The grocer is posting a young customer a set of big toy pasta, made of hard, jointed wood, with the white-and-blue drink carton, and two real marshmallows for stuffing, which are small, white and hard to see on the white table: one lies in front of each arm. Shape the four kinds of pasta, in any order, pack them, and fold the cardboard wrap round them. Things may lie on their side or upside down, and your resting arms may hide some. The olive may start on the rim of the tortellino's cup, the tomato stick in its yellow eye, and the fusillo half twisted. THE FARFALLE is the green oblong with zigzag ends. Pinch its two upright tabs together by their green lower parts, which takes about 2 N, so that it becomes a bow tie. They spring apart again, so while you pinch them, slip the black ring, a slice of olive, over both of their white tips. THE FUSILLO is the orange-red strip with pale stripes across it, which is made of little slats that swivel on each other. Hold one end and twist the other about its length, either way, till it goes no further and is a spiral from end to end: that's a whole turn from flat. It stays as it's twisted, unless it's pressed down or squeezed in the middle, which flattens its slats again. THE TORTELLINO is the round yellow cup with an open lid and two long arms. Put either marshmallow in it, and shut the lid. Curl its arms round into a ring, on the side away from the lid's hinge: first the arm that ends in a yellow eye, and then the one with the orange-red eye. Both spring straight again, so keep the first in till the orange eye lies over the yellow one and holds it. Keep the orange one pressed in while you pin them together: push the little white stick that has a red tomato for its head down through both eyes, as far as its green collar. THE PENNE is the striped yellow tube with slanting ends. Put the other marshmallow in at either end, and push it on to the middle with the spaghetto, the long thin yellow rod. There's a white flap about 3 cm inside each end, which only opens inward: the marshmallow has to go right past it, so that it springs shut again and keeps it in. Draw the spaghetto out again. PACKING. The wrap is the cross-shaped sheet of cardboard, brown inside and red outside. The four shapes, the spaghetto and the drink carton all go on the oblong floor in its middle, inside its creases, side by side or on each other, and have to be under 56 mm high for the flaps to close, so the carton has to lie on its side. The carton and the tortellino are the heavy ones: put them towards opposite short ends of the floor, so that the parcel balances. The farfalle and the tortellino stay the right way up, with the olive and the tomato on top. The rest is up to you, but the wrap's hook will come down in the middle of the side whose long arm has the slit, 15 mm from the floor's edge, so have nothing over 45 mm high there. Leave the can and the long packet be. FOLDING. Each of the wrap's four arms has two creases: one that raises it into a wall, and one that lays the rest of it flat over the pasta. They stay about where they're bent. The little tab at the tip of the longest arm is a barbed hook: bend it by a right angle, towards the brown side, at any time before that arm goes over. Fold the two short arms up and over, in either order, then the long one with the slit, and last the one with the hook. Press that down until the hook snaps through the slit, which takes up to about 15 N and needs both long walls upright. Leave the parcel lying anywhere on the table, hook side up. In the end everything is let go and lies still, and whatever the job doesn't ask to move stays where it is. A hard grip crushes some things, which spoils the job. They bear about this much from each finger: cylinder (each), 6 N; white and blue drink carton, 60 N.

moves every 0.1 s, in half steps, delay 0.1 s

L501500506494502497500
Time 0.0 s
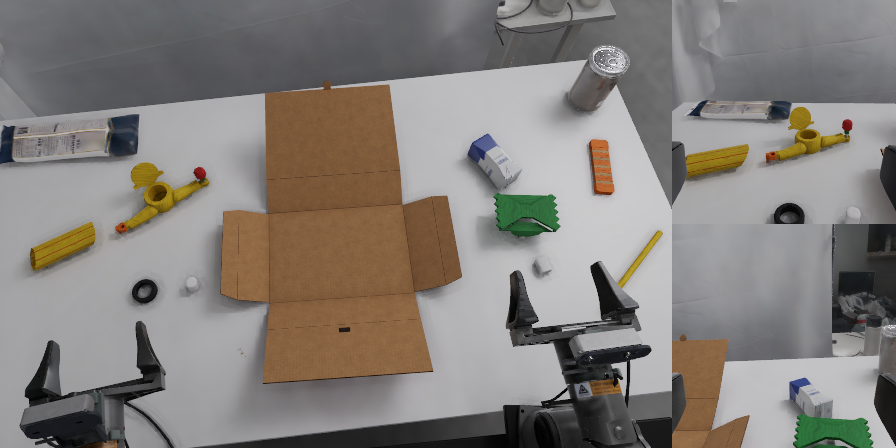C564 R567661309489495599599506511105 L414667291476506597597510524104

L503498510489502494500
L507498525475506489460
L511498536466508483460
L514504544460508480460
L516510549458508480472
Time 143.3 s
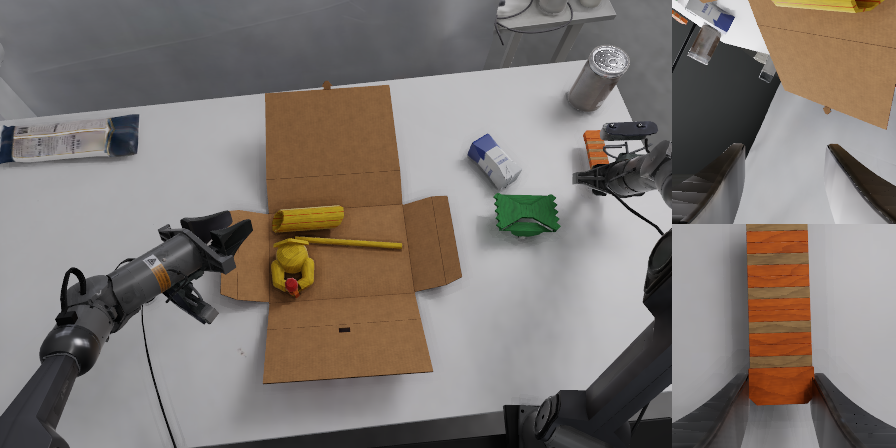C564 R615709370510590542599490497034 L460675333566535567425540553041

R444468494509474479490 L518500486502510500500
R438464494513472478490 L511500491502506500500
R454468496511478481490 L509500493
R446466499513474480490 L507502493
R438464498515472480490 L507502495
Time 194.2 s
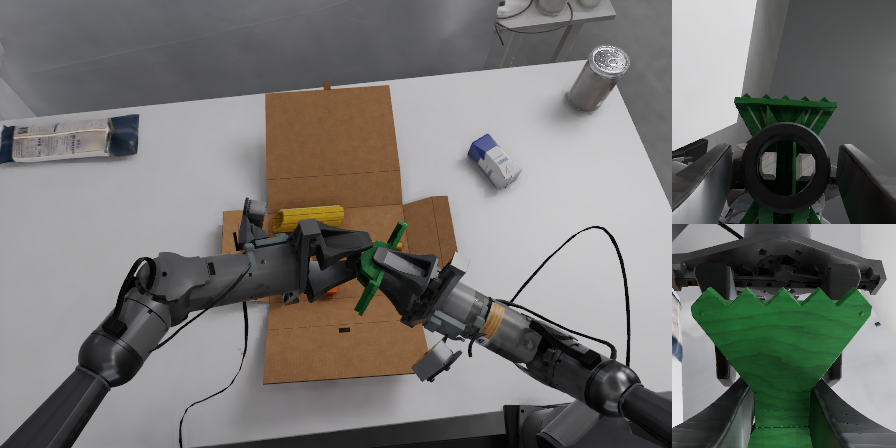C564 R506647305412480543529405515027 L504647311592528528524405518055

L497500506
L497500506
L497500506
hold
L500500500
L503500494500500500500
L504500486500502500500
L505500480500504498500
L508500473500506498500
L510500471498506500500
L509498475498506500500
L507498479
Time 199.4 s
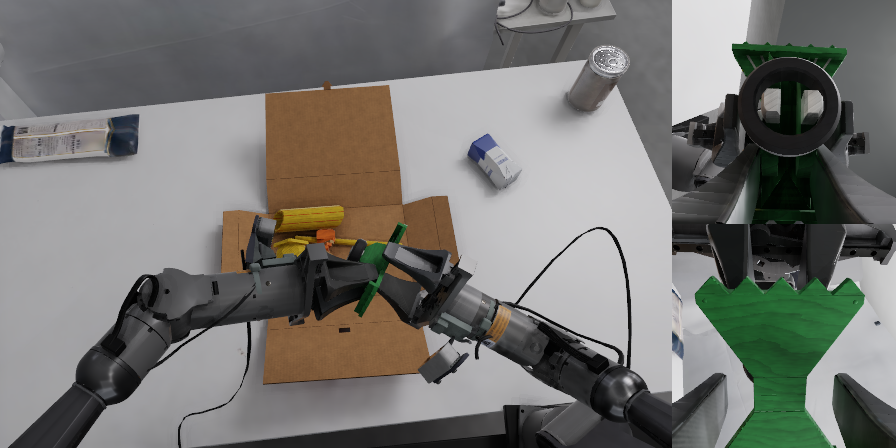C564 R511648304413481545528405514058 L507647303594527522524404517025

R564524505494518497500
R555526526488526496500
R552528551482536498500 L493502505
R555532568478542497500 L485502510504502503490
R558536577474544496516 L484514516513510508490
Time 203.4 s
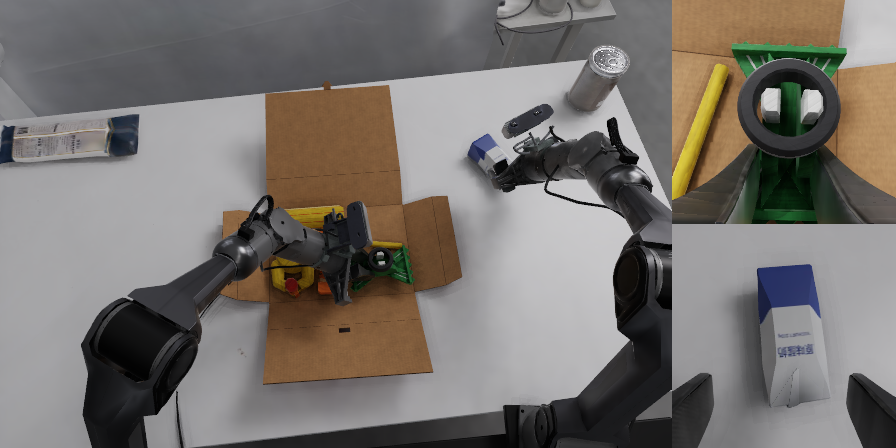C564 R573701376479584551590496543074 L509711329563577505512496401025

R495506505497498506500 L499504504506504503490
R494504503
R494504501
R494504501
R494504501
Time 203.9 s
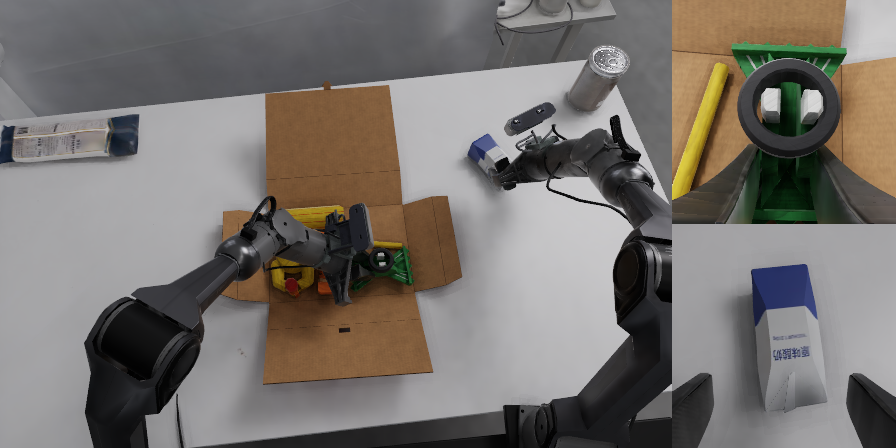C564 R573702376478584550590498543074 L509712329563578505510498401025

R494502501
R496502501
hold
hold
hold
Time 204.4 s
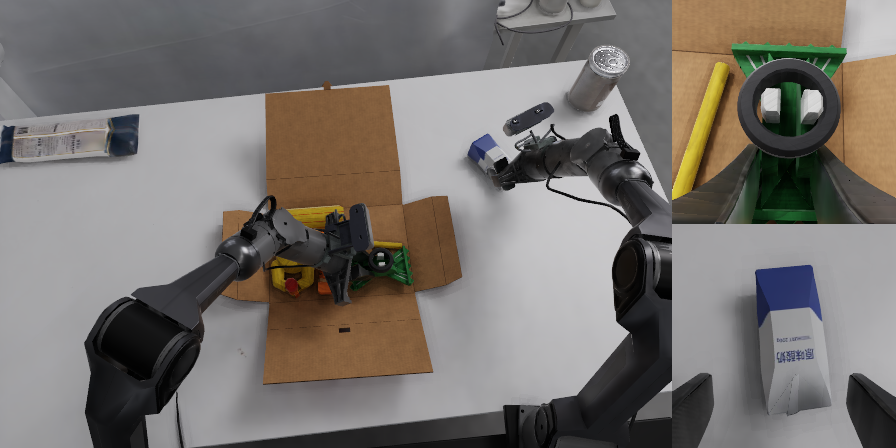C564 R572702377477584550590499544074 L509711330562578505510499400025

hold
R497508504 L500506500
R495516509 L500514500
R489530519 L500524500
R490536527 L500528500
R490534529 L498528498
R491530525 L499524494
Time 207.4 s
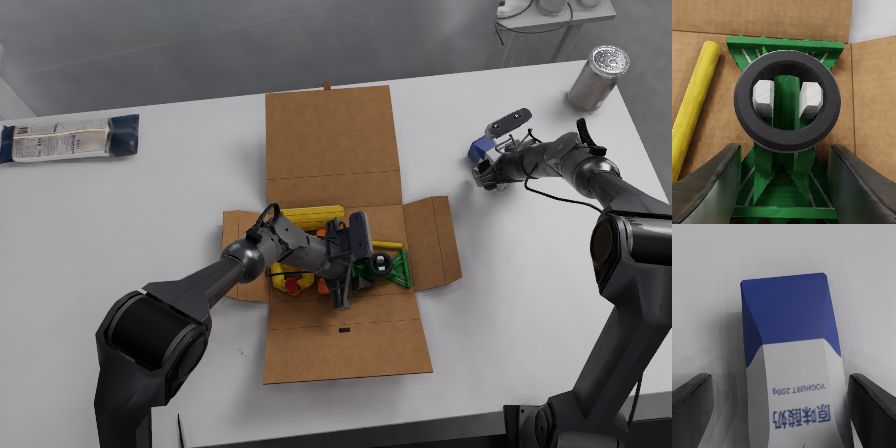C564 R569715384477584550590499544060 L509718329563578505510499400045

R500500498500500500460
R499502496498500500460
R498502498498498500460
R498502498498500500460
hold
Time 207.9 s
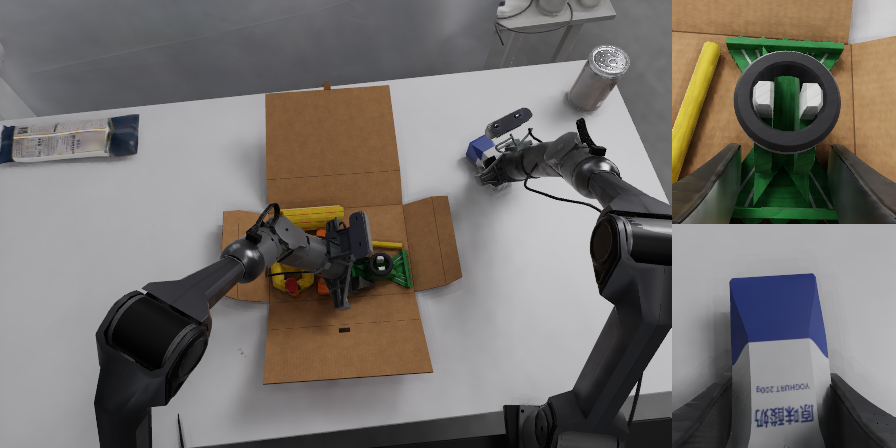C564 R569715384478584550590498543047 L509718329563578505509499400045

hold
hold
hold
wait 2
R500486498 L492486499
R500472498 L486472498
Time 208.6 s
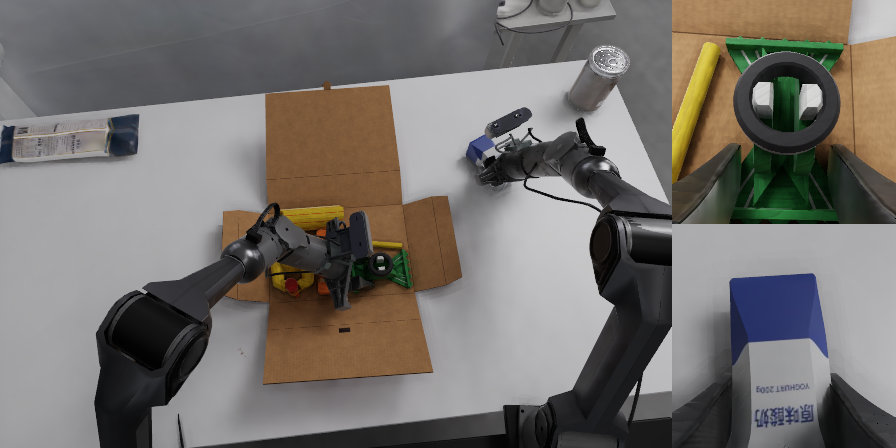C564 R569715384478584550590498543047 L509718329563578505509499400045

R493450495500494500490 L470448498502500502500
R487428494502492500490 L456428498
R465422491506480501490 L446434499506494513500
R449424491510472499490 L442450498511488522500
R434436483510462499490 L439474500518482529460
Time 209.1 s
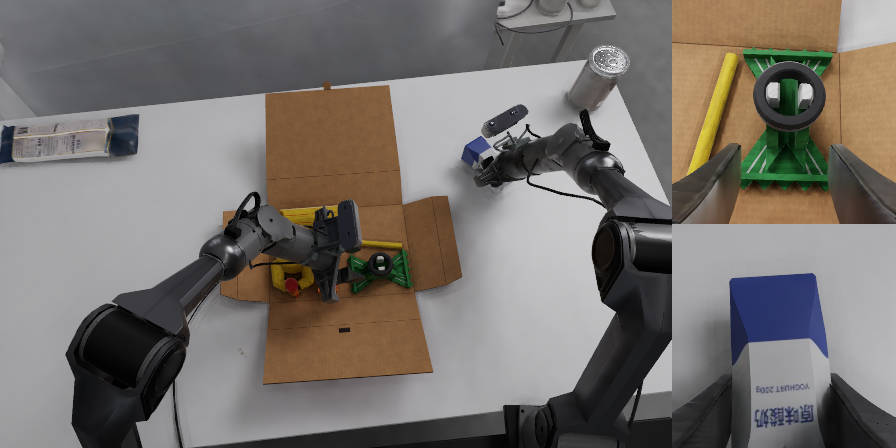C564 R564709380473586543585500553047 L503705329560580508510502401045

R424446478510458501490 L439488506524478534460
R445456488510472503490 L456496508521482525470
R443460488510472503490 L456492512525482522490
R438460483510466503490 L448490513529480522500
R453464490510474503490 L458490512526482516500
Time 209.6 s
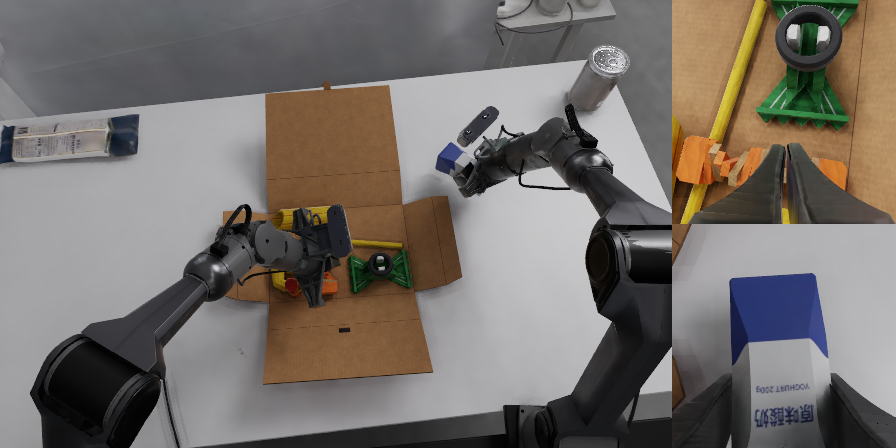C564 R550705373462586534566500575047 L491704330541587527521520404000

R443464486510470503490 L453486516530482514500
R434464483509466505490 L445484517537480513500
R449464491510474503490 L456486514531484510500
R441466486509472505490 L447482517536484505500
R434470483507466505490 L437480520540484499500
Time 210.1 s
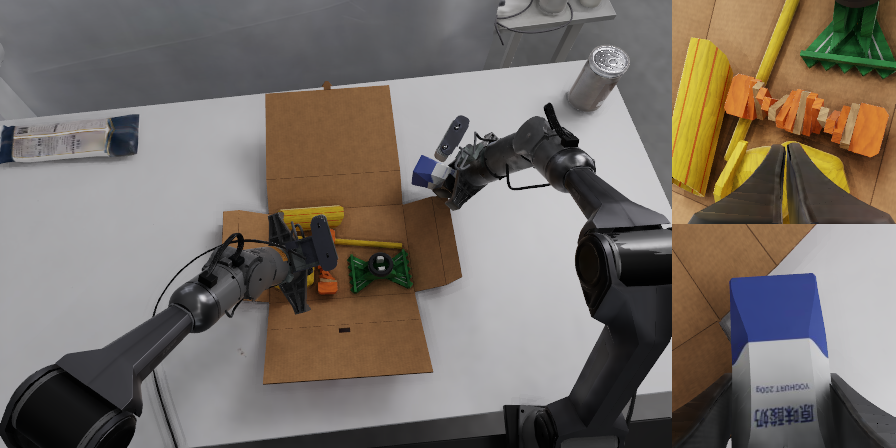C564 R539704367455586525548500588047 L481703332529583547528539412000

R449470491507474505490 L451482516533488496500
R445476488507474505490 L447480517532488490500
R441486486505472505490 L437480518534488485500
R447488489505474505490 L439482516532488484500
R442490484505472505490 L435484517529488480500
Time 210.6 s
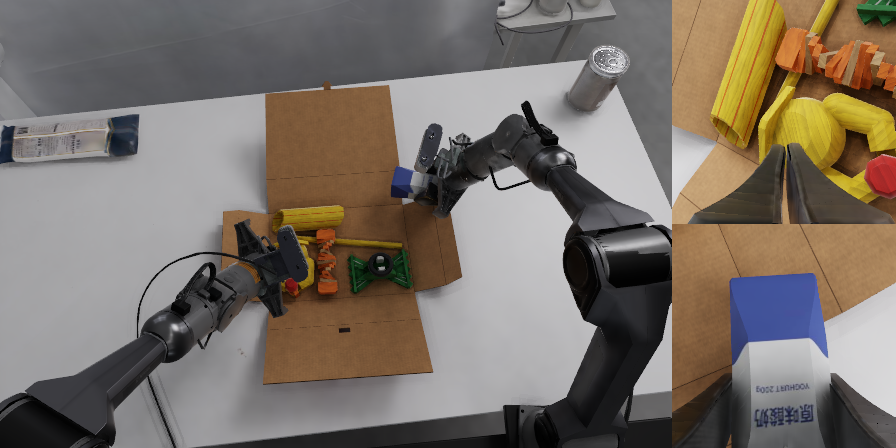C564 R529703362451586516528499596047 L467702334527571564539553425000

R436490481503470506490 L431482519528488475500
R442490484503472506490 L438484514522490475500
R434494481503468506490 L442488508515494466500
R427496476503464506490 L441492506508494457500
R432496479503468506490 L443498502499496451500
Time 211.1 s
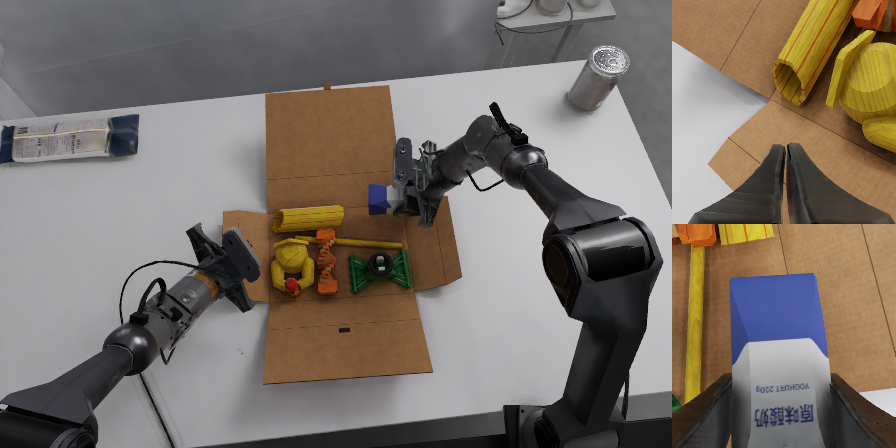C564 R518705357449586505507499600047 L452700338531559574555553435000

R444494482503474506490 L450506497491498448500
R467488493503486506490 L456510494483502447500
R481484504503494506490 L460510495481504449500
R491482509503500506490 L464504497478510451500
R493482509503502506490 L466502497476512452500
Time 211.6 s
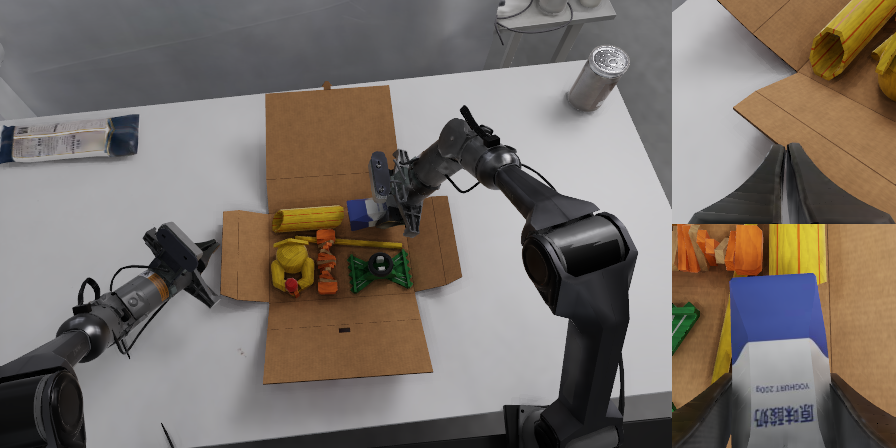C564 R512707354448586498494499600047 L438703339548554569571522433000

R493482509503502506490 L475510495476514456500
R493482509503502506490 L481522491477516463500
R495484507 L499530490483514474500
R497488506 L514530490492510483500
R499490504 L519526491497506490500
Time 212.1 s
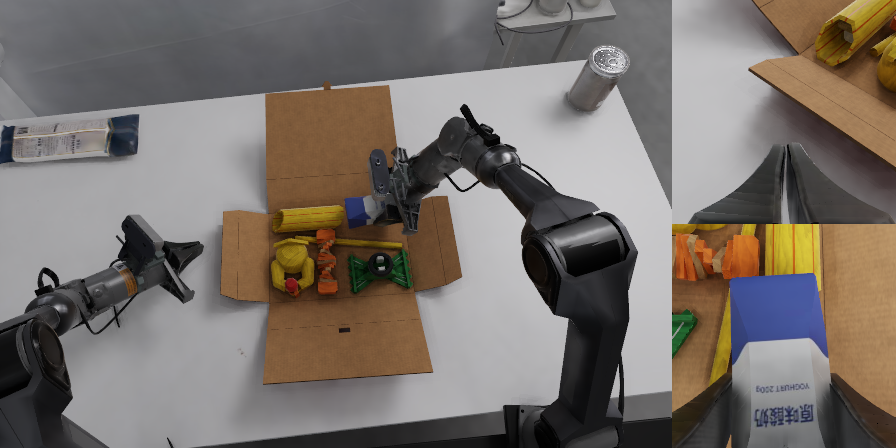C564 R511706354446584498495499600047 L433709339560553559570501428000

R501492504 L521520495501506492500
R502494502 L519514495501504492500
R502494502 L519506493501504492500
L519504493501504492500
L521506491501504492500
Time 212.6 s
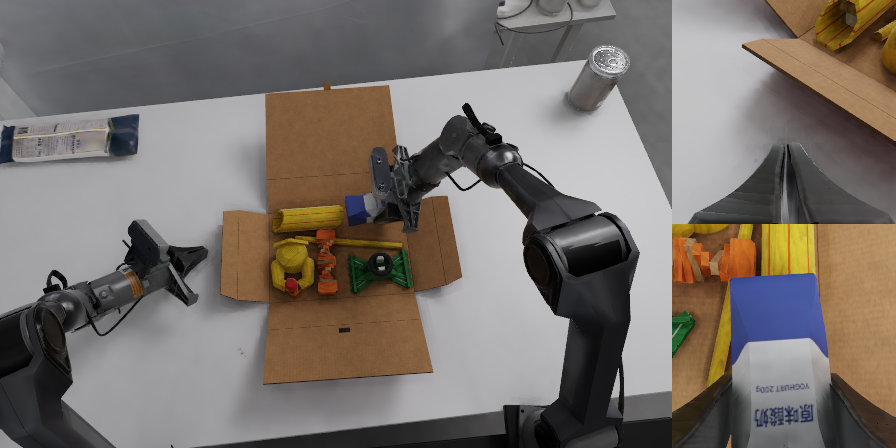C564 R511705355446584499495498600047 L434713340561553559569501428000

L521510491499504492500
L522512489499504492500
L522508489499504494500
L519500491501504494500
L517496490501504494500
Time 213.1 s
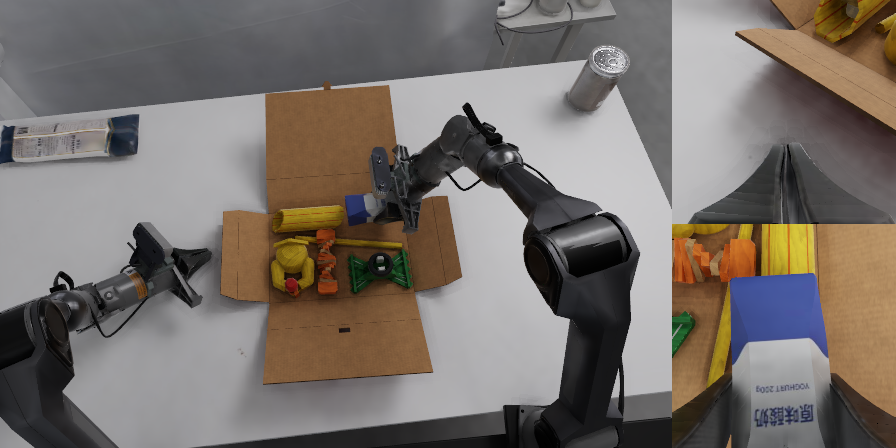C564 R511705355446584499495498600047 L435716340561553559569500428000

L515496490501504494500
L515496490499502492500
L515496490499502492500
L513496492499502494500
L509496495
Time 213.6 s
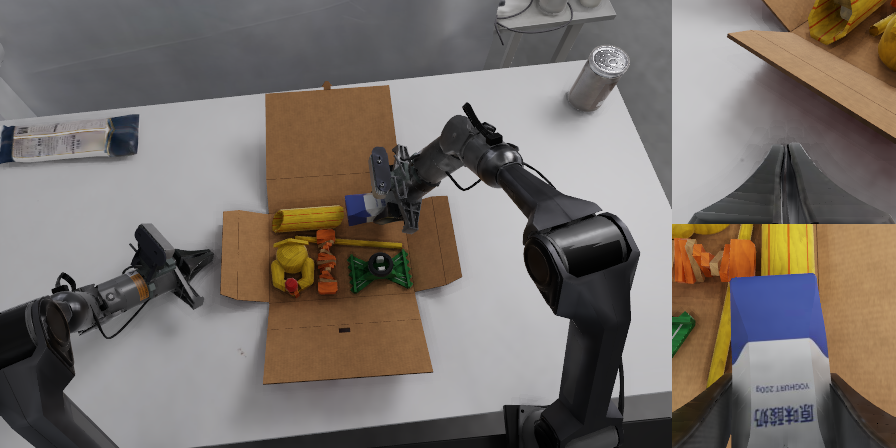C564 R511705355446584499495498600047 L436715339563552558569499427000

L505498497
hold
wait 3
R500510500
R502518500
R502530500
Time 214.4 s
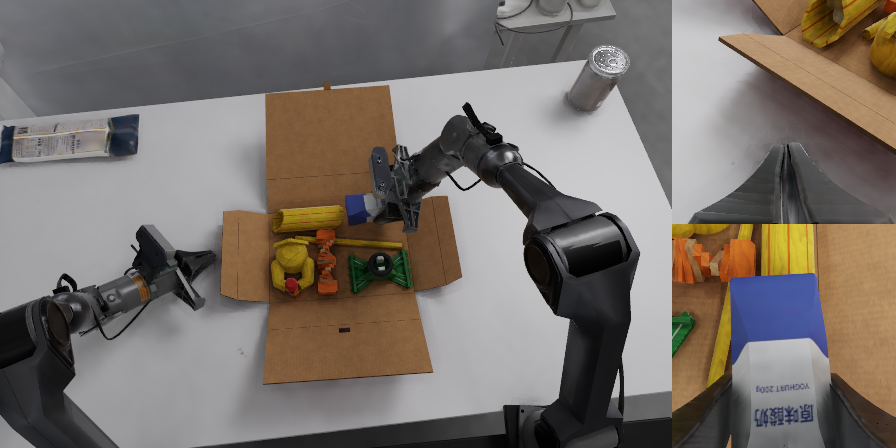C564 R511705355446584499495497600047 L437715338563551558568498427000

R504540501
R506546499
R506544497
R505540497
R503536496
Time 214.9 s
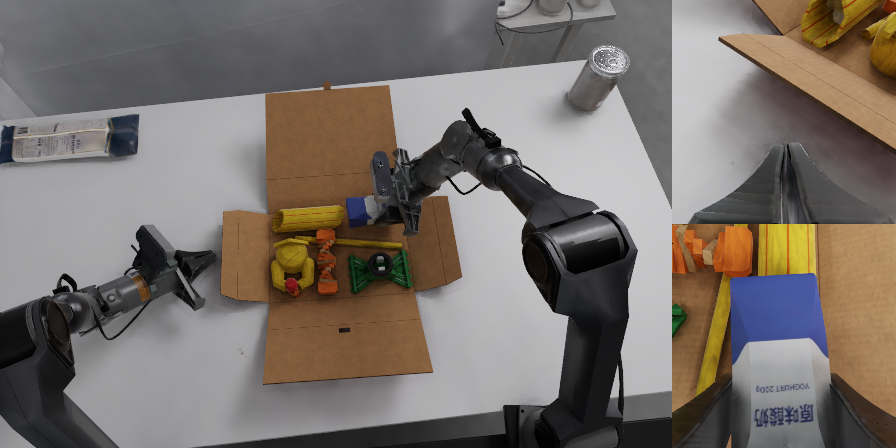C564 R511709355445584500495496600047 L437715338563551558568498427000

R502536498
R503538496
R503536496
R505534495
R505528497
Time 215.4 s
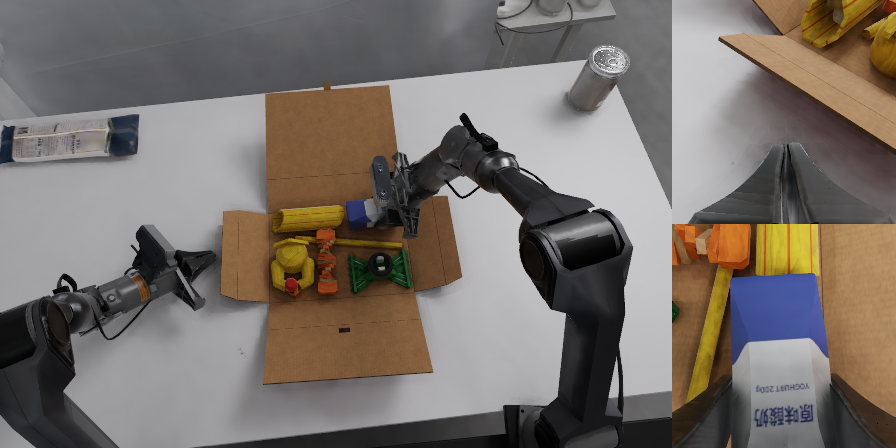C564 R511712355445584500495496600047 L437715338563551558568498427000

R503524496
R503522496
R503522496
R503522496
R503518494
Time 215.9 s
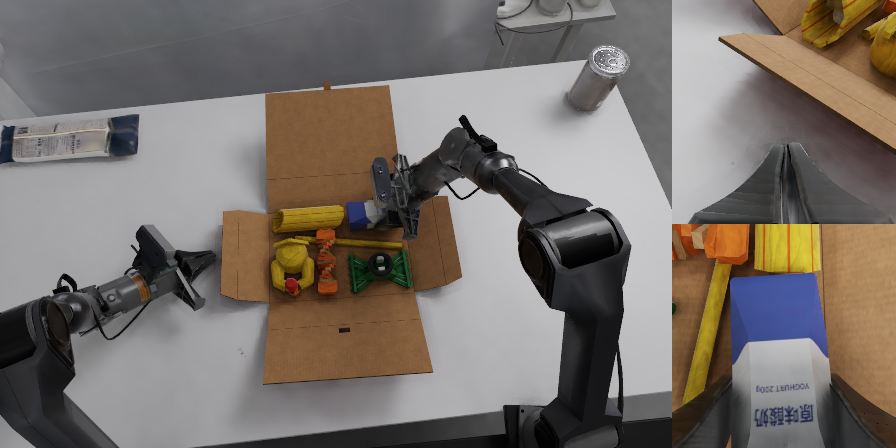C564 R512713355445584500495497600047 L437715338563551558568498427000

R503510496496500497518
R500504498498500498518
R500504498498500498515
R500504498
hold
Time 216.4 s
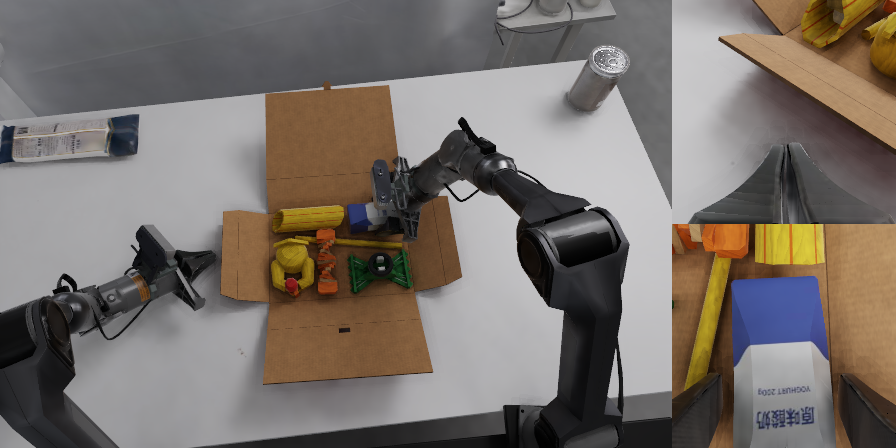C564 R512714355446584500496498600064 L437715338563551558568498427000

hold
hold
hold
hold
hold
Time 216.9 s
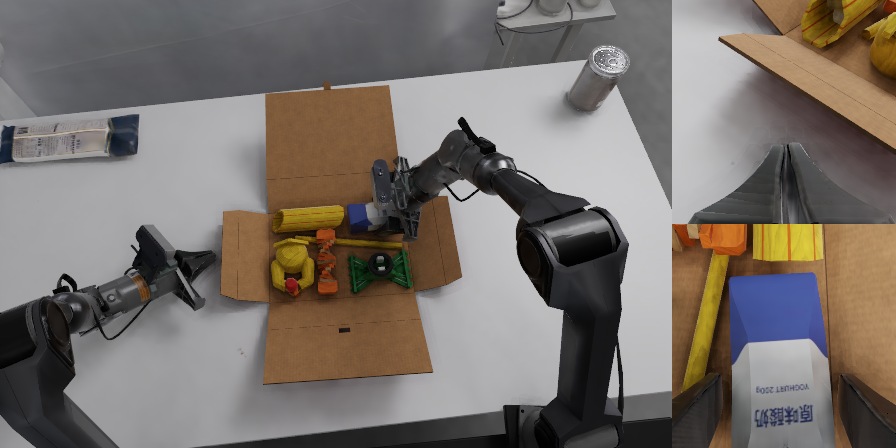C564 R512715355446584500496498600064 L437715338563551558568498427000

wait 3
R502486498
R504472499
R510442499
R514414502
R520412503509504495500
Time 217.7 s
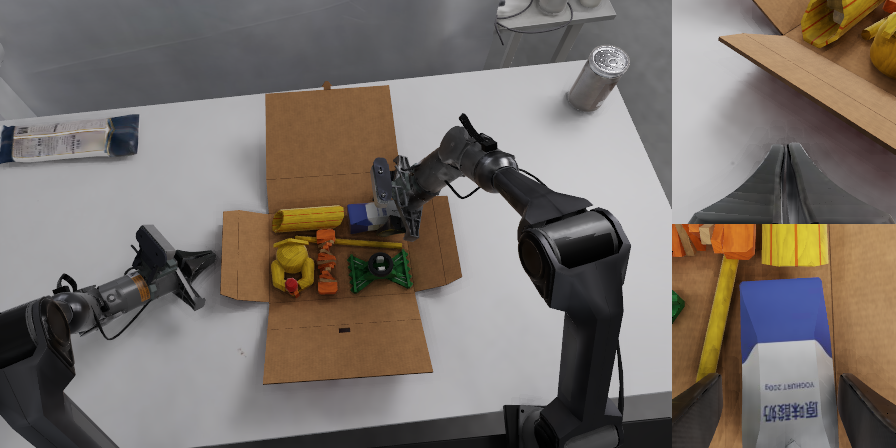C564 R513709354447585498495500600064 L437715338563551558568498427000

R524424501512508487500
R529454498517514478500
R531476496522518471500
R531490494529520468460
R532494500535520468460
